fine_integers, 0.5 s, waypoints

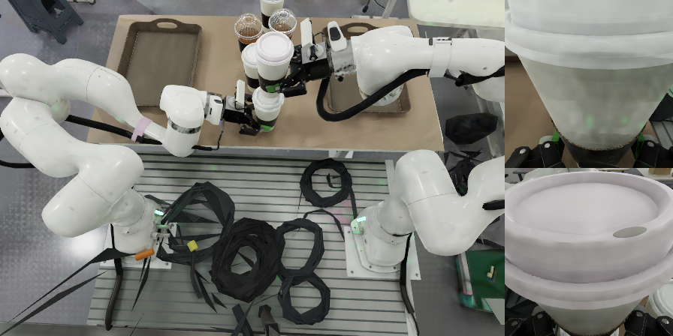R 316 -7 247, -3 93 -37, 100 3 -1, 71. L 313 -21 40, 0 -95 -32, -100 0 0, 69. Camera -202 17 895, 37 1 -93, 3 -100 0
31595,-738,24694,-14586,-14915,-9838,7068,31325,-2110,3991,14441,-14407,10374,6883

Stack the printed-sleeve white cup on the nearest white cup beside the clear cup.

31669,-432,24552,-14607,-14911,-9865,4570,31324,-2121,3995,14462,-14401,10372,4561
